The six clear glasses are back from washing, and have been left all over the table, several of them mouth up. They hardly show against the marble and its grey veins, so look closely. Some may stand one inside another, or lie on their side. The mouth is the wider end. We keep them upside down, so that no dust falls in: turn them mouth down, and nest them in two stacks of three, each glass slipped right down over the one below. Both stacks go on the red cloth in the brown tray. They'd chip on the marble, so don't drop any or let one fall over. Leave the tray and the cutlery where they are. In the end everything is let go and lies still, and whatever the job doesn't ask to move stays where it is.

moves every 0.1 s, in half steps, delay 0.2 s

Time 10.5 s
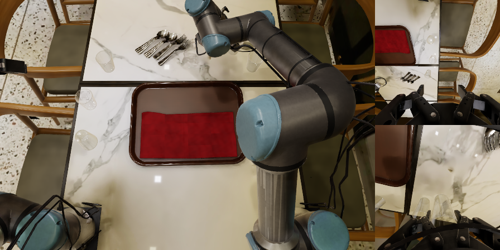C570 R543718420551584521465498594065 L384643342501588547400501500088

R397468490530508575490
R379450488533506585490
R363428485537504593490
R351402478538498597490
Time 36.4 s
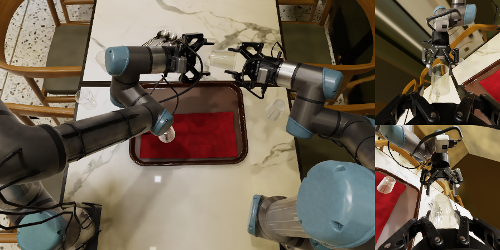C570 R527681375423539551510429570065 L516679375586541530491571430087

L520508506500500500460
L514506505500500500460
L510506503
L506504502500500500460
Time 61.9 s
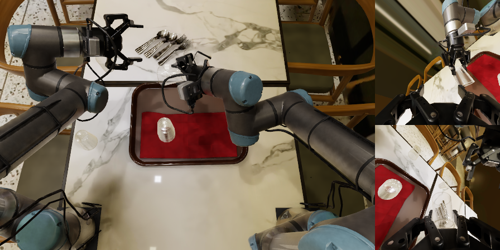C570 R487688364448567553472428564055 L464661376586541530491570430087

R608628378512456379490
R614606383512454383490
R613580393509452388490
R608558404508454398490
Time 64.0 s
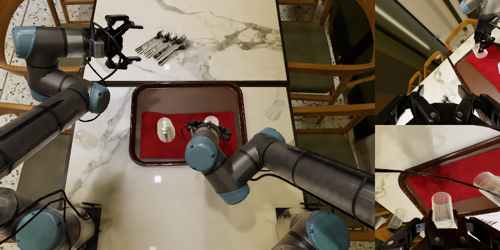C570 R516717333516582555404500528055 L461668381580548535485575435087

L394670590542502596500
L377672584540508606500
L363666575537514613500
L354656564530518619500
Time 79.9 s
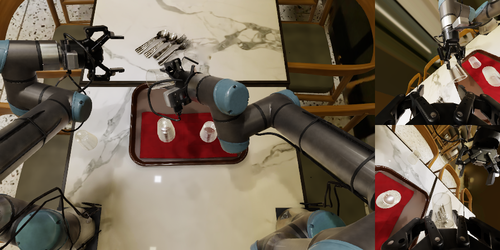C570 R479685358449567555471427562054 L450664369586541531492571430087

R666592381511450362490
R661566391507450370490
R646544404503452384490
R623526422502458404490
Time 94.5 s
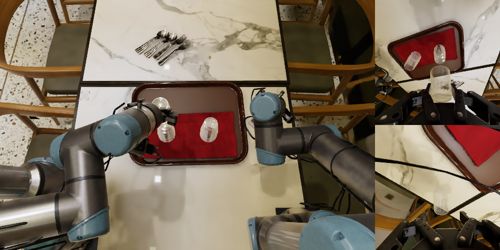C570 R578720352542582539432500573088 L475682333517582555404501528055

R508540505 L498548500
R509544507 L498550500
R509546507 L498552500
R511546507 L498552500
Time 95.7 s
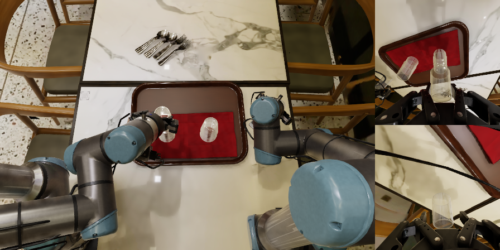C570 R581732355542582539432500573088 L475698333517582555404502527055

R500482498500500500460 L498542504
R500478500500500500460 L498544500
R500472500500500500460 L496546500
R500468500500500500460 L496548498
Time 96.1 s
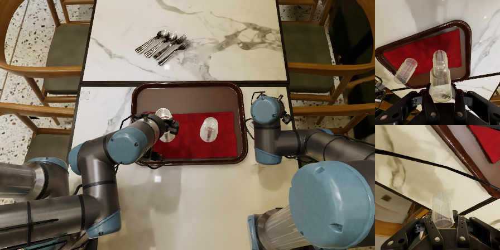C570 R581731355542582539432500573055 L476703334517582555404502527055

R500464500500500500460 L498544498
R500462500 L498538500
R500460500 L498530500
R500460500 L498524500
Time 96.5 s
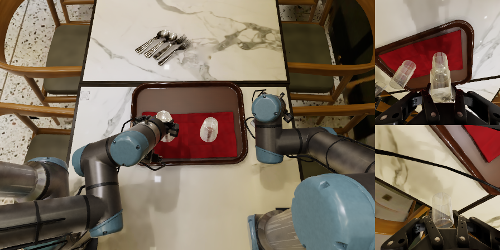C570 R581728355542582539432500573055 L475708334517582555404501527055

R500460500 L498516500502500500533
R500460500 L498512500502500500533
R500460502 L498504500502500500533
R500460502 L498498500502500500533
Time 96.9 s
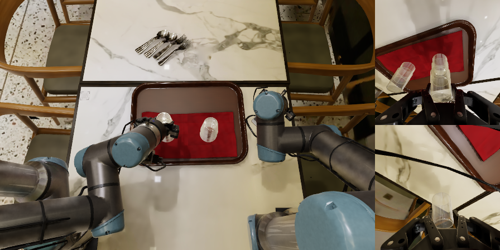C570 R581723355542582539432500573055 L475711334517582555404501527055

R500468502 L498486498500500500527
R500478500 L498476498500500500512
R500486500 L498468498
R500492500 L500462500
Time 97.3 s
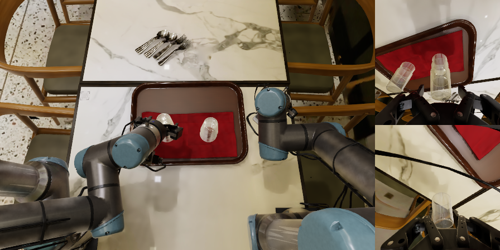C570 R581719355542582539432500573055 L475711334517582555404501527087

L498460500
L498460500
L498468500
L498470500
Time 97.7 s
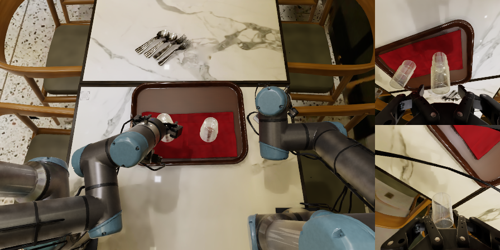C570 R581718355542582539432500573056 L475707334517582555404501527087

L498470500
L498472500
L498474500
L500474500
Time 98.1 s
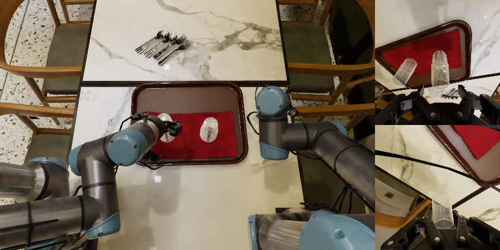C570 R581718355542582539432500573056 L475703333517582555404502527087

L500476500
L500478500
L498480500
L498482500
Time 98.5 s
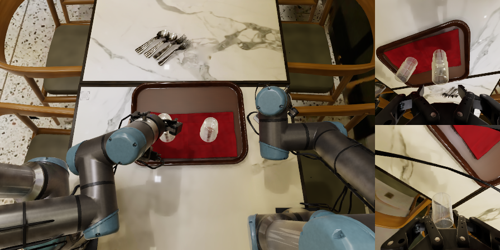C570 R581718355542582539432500573056 L475700333517582555404501527087

L498484500
L498486500
L498486500
L498488500
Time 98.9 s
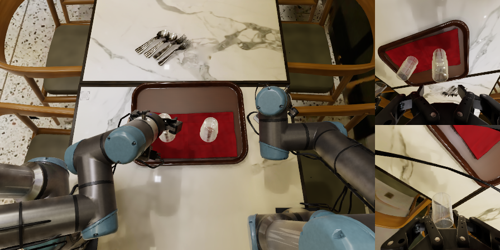C570 R581717355542582539432500573055 L475698333517582555404501527087

L500490500
L500490500
L500492500
L498492500
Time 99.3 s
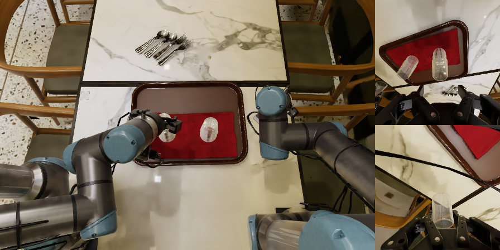C570 R581717355542582539432500573055 L475696333517582555404501527087

L498492500
L498492500
L498490500
L498490500
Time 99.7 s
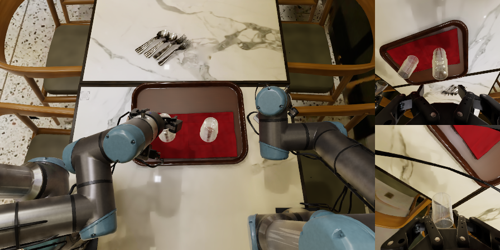C570 R581718355542582539432500573055 L475695333517582555404501527087

L498490500
L500492500
L500492500
L500494500
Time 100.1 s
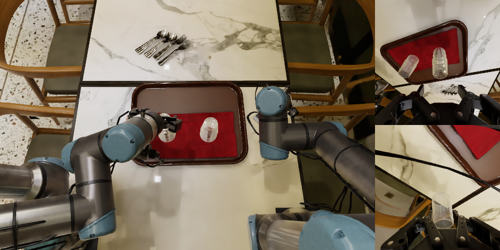C570 R581718355542582539432500573056 L475694333517582555404501527087

L498496500
hold
hold
hold
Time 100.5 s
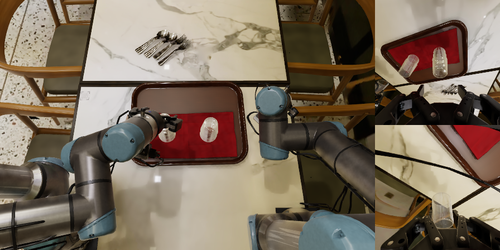C570 R581718355542582539432500573056 L475693333517582555404501527087

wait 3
R494498500500496500490
R478492502498486502490
R450482502494470503490
R417468503492452505490
R384452501490432505490
R352436494489416507490
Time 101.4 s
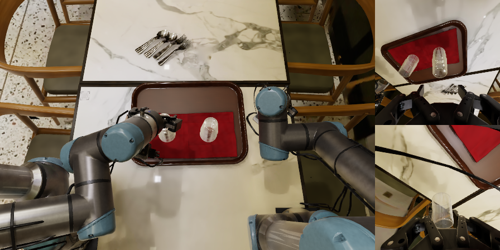C570 R579717355539583540428500570056 L475693333517582555404501527087

R327420484491400507490
R308406470494388505490
R297394453498380506490
R294386437502376504490
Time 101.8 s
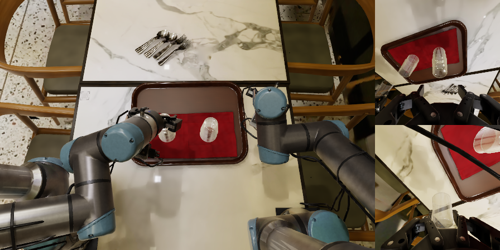C570 R563711354523586546410501543056 L475693333517582555404501527087

R298382421508376503490
R311380410512380503490
R327386404514390503490
R351396406516402503490
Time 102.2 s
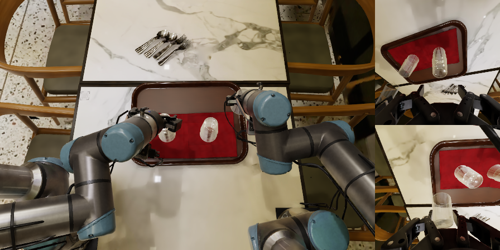C570 R538698348496586550400499494056 L475693333517582555404501527087

R380410416516420503490
R413432435512440501490
R445454457510462501490
R468472475506478500490
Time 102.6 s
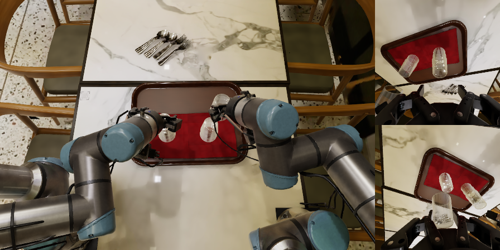C570 R520686337474583549411499454055 L475693333517582555404501527087

R483482489504488500490
R492490495
R496492498
R498494500
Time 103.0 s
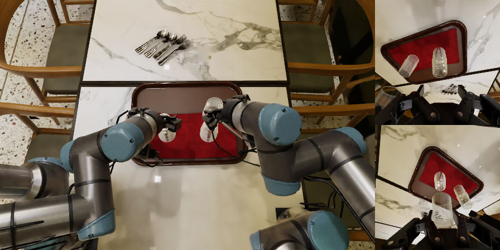C570 R515682333468582547418501443055 L475693333517582555404501527087

R498494500
hold
hold
hold
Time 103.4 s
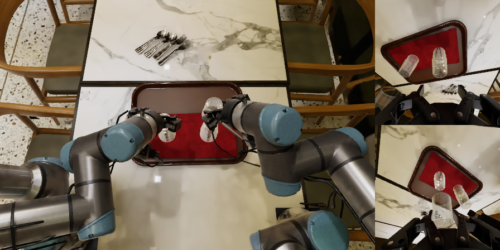C570 R515682332467582548418501442055 L475693333517582555404501527087

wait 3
R504512500
R506524500496502500490
R506534500
R506542500
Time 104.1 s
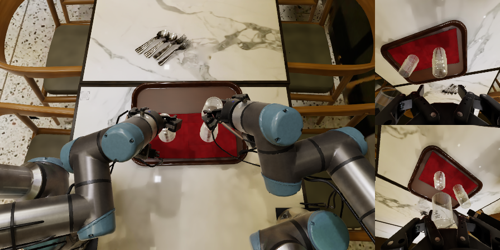C570 R514681332467582548418501442055 L475693333517582555404501527087

R504546500
R502548500
R502548500
R502550500
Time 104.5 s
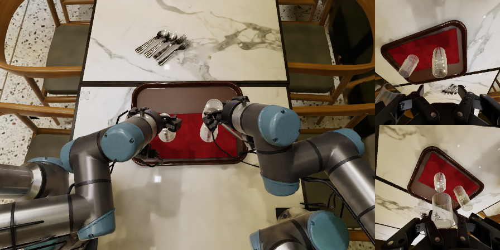C570 R515685333468582547418500443055 L475693333517582555404501527087

R500550500
R500550498
R500550498
R500548498
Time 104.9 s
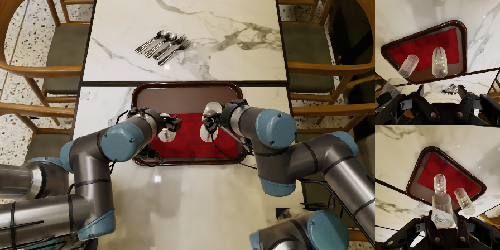C570 R515691333468582547418500443055 L475693333517582555404501527087

R500548498
R500548498
R500546502
R498542504
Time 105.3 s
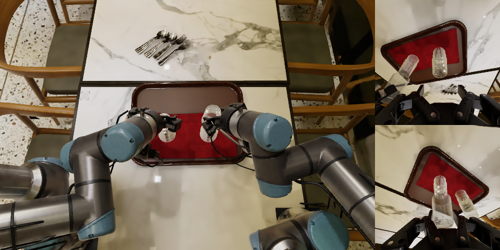C570 R515696333468582547418500443055 L475693333517582555404501527087

R498540504
R498538504
R500540502
R500542498
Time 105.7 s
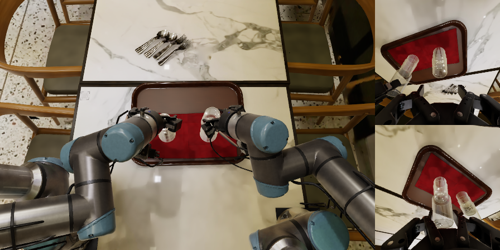C570 R515701333468582547418500443055 L475693333517582555404501527087

R502546498
R502548496
R502542498
R500538498
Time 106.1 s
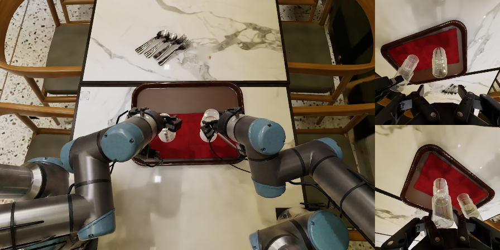C570 R515706333468582547418500443055 L475693333517582555404501527087

R500530498
R500524498
R500518498500500498533
R502512498500500498533
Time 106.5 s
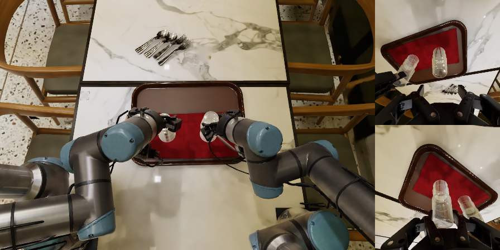C570 R515710333468582547418500443055 L475693333517582555404501527087

R502504498500500500533
R502498498500500500533
R500488498500498500532
R500478498500498500514
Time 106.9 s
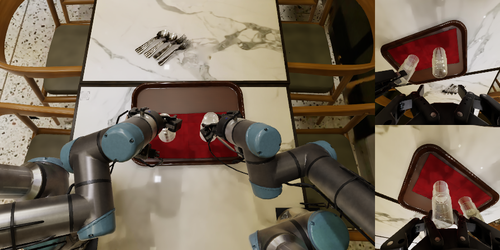C570 R515711333468582547418501443065 L475693333517582555404501527087

R500468500
R500462500
R502460500
R502458500
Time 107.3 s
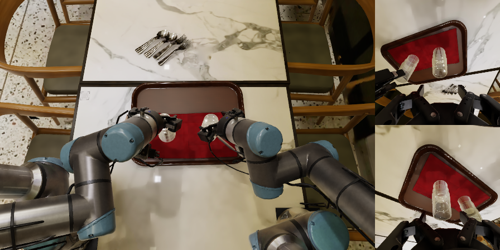C570 R515709333468582547418501443088 L475693333517582555404501527087

R502458500
R500458500
R500458500
R500458500
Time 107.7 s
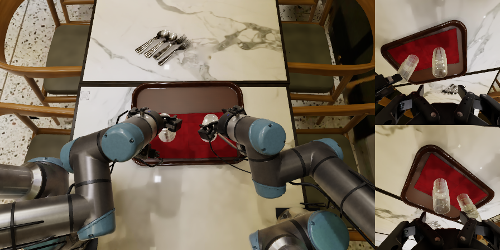C570 R515704333468582547418501442088 L475693333517582555404501527087

R500456500
R500456500
R500456500
R500458500
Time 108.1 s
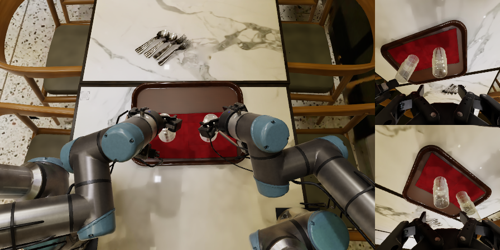C570 R515699333468582547418501442088 L475693333517582555404501527087

R500468500
R500478498
R500488498
R502494498
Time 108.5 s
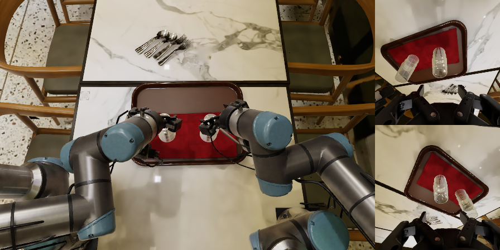C570 R515694333468582547418501442088 L475693333517582555404501527087

hold
hold
hold
hold
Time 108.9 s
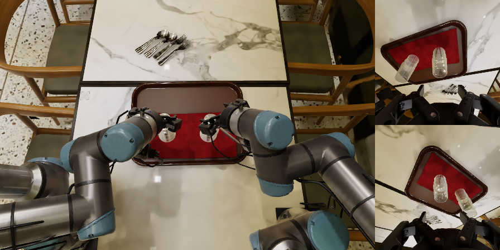C570 R515693333468582547418501442088 L475693333517582555404501527087

hold
hold
hold
hold
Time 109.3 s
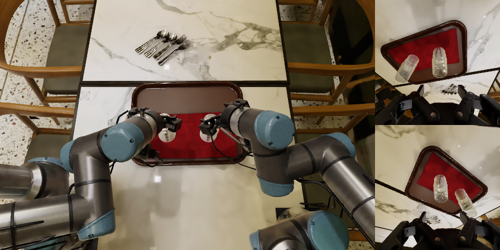C570 R515693333468582547418501442088 L475693333517582555404501527087

hold
hold
hold
hold
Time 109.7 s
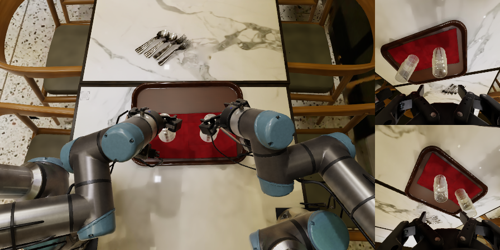C570 R515693333468582547418501442088 L475693333517582555404501527087

hold
hold
hold
hold
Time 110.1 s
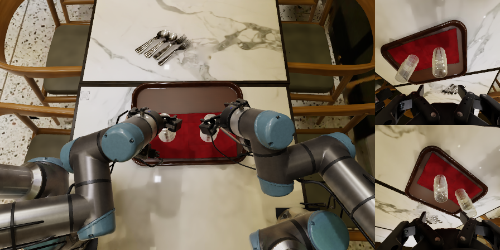C570 R515693333468582547418501442088 L475693333517582555404501527087

done
